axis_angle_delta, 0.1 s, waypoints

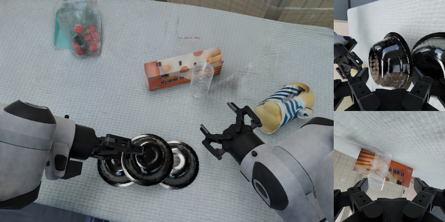R 501 -50 89, 65 63 -41, -75 59 -29, 82. L 348 135 91, 16 -79 -59, -14 57 -81, 76. Camera 206 4 785, 37 10 -92, 26 -96 0

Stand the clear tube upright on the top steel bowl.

right position: 1.8 1.0 0.8; rotation: 0.38 0.56 -0.74 16.8; gripper: 8.2
left position: -1.1 2.5 1.8; rotation: 0.47 -0.87 0.15 1.1; gripper: 7.6
